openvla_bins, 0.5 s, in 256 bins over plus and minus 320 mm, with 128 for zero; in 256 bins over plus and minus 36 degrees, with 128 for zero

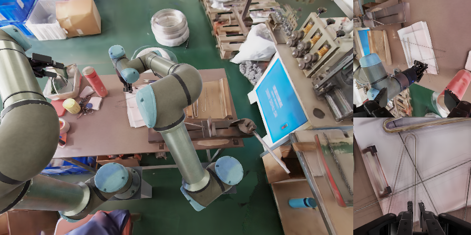R -299 -174 1092, -2 48 88, -7 88 -48, 11. L -507 -201 732, 65 6 76, -75 25 62, 88. Camera 935, 0 -46 -89

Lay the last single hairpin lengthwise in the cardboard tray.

128 131 133 128 128 128 32 128 128 128 128 128 128 255
